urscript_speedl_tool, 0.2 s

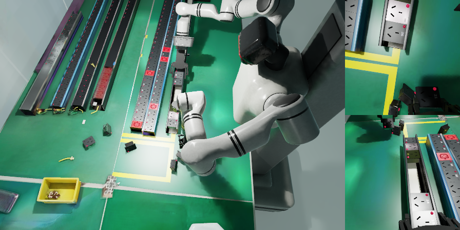R 32 944 809, -7 82 -57, -99 0 12, 61. L 73 928 385, 7 99 -8, 100 -7 5, 48. Camera 1014, 0 86 51, 100 0 0

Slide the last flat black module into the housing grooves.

speedl(in_tool([0.000, 0.000, 0.000, 0.00, 0.00, 0.00]), a=5) # right
rq_move(171) # right
speedl(in_tool([0.038, -0.066, -0.011, 0.01, 0.68, 0.12]), a=5) # left
rq_move(235) # left
